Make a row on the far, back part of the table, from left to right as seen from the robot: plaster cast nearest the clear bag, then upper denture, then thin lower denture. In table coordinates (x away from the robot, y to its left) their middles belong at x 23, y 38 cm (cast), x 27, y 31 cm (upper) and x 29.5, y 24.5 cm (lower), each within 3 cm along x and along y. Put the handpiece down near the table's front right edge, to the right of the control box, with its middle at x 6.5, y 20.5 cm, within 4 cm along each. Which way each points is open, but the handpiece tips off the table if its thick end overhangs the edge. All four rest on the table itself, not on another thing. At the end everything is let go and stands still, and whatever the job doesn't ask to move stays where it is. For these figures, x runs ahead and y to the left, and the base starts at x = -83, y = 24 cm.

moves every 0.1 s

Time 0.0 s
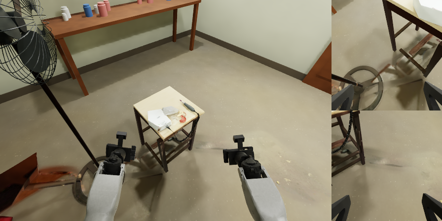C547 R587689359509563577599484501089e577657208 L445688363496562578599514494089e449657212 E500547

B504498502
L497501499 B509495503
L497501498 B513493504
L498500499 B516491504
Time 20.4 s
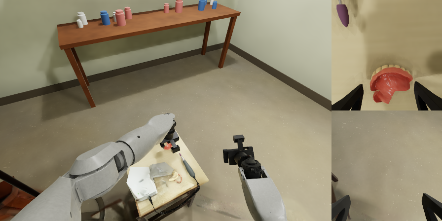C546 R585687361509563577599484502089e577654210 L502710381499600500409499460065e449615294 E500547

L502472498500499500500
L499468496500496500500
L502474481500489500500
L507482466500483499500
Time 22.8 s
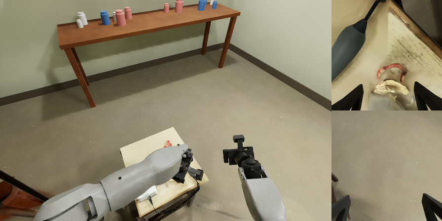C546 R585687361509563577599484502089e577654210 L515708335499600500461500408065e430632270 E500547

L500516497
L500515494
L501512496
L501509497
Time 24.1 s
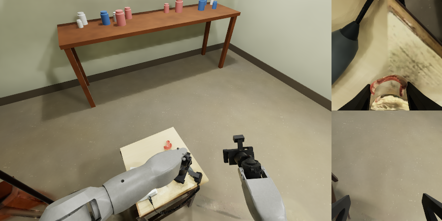C546 R585687361509563577599484502089e577654210 L515714335499600500460500408045e432634268 E500547

L506498495
L507491496
L509484495
L507480497
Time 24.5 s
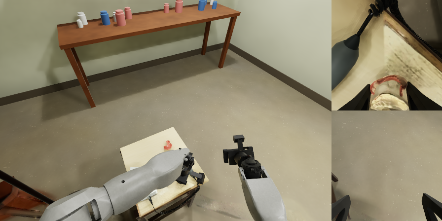C546 R585687361509563577599484502089e577654210 L518711332500600499460499408045e432634268 E500547

L502480499
L500486502
L496493505
L495499504
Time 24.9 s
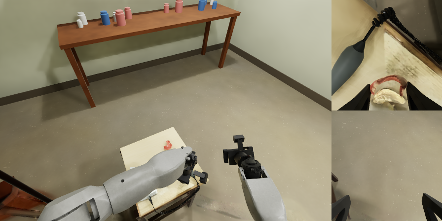C546 R585687361509563577599484502089e577654210 L520707332501600499459500409045e432633269 E500547

L496500502
L498499502
hold
hold
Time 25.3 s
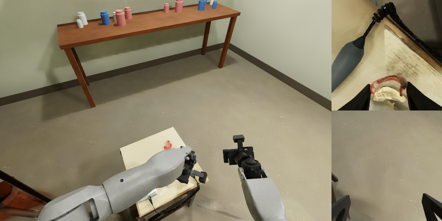C546 R585687361509563577599484502089e577654210 L519706332500600500459500409045e431633269 E500547

hold
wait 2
L500497510500502500490
L501494521500504500490
L502493543500508500490
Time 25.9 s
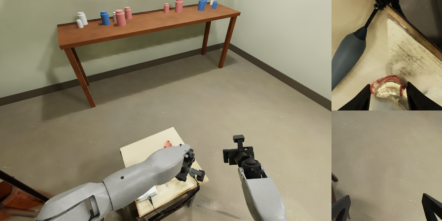C546 R585687361509563577599484502089e577654210 L517707337498600499455498411045e433631272 E500547

L506493558500512499490
L509492568501514499490
L509492570501514499490
L509496566500513499490
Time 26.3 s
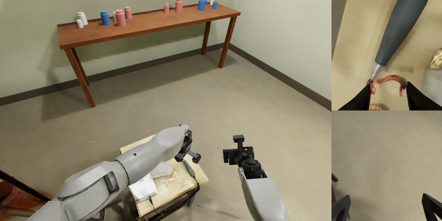C546 R585687361509563577599484502089e577654210 L517706362498600499439498421045e445624284 E500547

L509498561500512499490
L510497537500507499490
L510505521500504500490
L509515517500504499490
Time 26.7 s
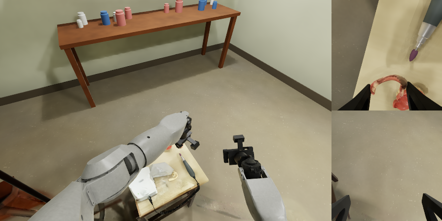C546 R585687361509563577599484502089e577654210 L518706379499600500431500427045e460617293 E500547

L504522507
L506516500
L507510498
L505508498
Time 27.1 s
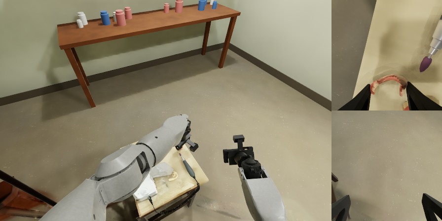C546 R585687361509563577599484502089e577654210 L519713379499600499431499428045e468616293 E500547

L504505498500501500515
L503503498500501500515
L505501498500501499512
L504501498
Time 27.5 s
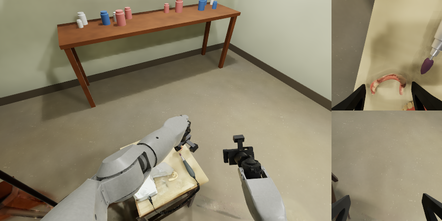C546 R585687361509563577599484502089e577654210 L519713379499600499431499428058e468616293 E500547

L504501498
L503501498
L503500499
L503500499
L502500499
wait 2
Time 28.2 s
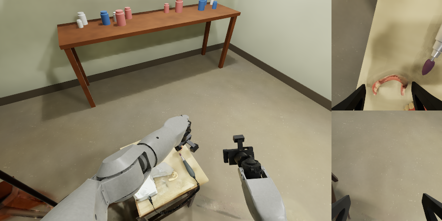C546 R585687361509563577599484502089e577654210 L519713379499600500430499428058e468616293 E500547

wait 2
L500491500
L500483500
L498473499
L492470498
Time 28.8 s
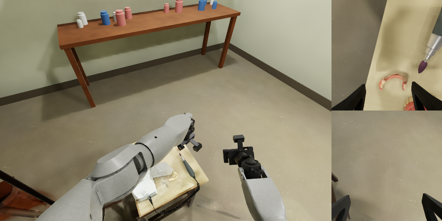C546 R585687361509563577599484502089e577654210 L523706377499600500428499430058e463617293 E500547

L485475486500498501505
L483482473500498501505
L480493456500499500510
L476505442499499500508
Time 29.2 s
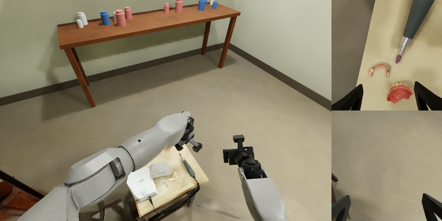C546 R585687361509563577599484502089e577654210 L519696368500600502430501429067e446619289 E500547

L471509435498499501510
L471509434498499501507
L475509443499499501509
L479508451500499501506
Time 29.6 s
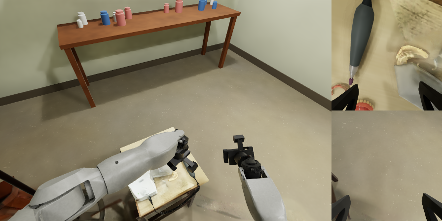C546 R585687361509563577599484502089e577654210 L511699344500600500431500428078e427625278 E500547

L484514468500499501505
L490518480
L492519493
L496516497
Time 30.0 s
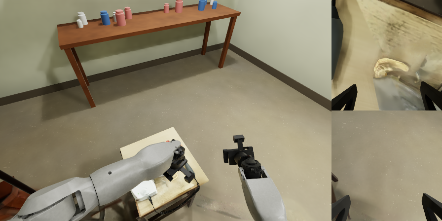C546 R585687361509563577599484502089e577654210 L508704337500600500431500427081e422627273 E500547

L497510499
L499505499
L500502498
hold
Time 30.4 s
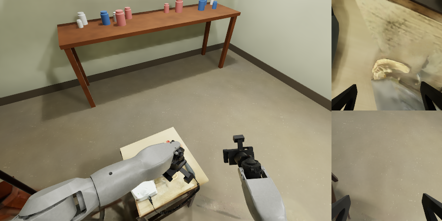C546 R585687361509563577599484502089e577654210 L507706338499600500432499427081e423628272 E500547

hold
L499502499
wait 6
L499508498500498500500
L497516497500495500500
L497518496500496500500
L499514497
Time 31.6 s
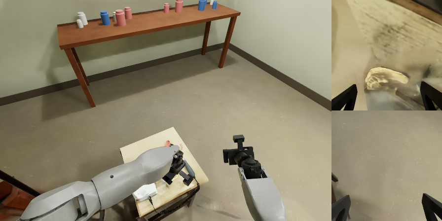C546 R585687361509563577599484502089e577654210 L506711336499600500434499425081e424629271 E500547

L500508500
L501506501
L501505502
L500505501
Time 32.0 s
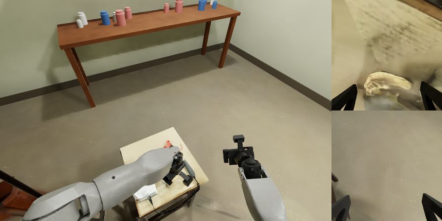C546 R585687361509563577599484502089e577654210 L506714337499600500435500424081e425630270 E500547

L500503499499500500465
L500501499499500500465
L501500500500500500478
L501500501500500500487
